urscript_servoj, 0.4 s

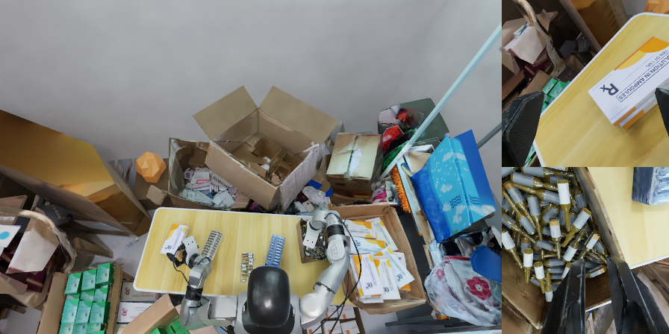R joints -92 -51 97 54 -5 -70 53, 331 -183 151, 4 10 -99, 31 94 11, 14. L joints 2 42 15 -31 -56 59 72, 235 382 144, 46 81 -36, 66 -58 -48, 81. Camera -87 45 1249, 57 3 -82, 5 -100 0
servoj([-1.6142, -0.8960, 1.6980, 0.9418, -0.0838, -1.2212, 0.9295]) # right
rq_move(212) # right
servoj([0.0334, 0.7301, 0.2698, -0.5483, -0.9776, 1.0272, 1.2514]) # left
rq_move(2) # left

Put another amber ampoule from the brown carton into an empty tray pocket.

servoj([-1.6003, -0.9306, 1.6944, 0.9741, -0.1545, -1.3039, 0.9683]) # right
rq_move(214) # right
rq_move(0) # left
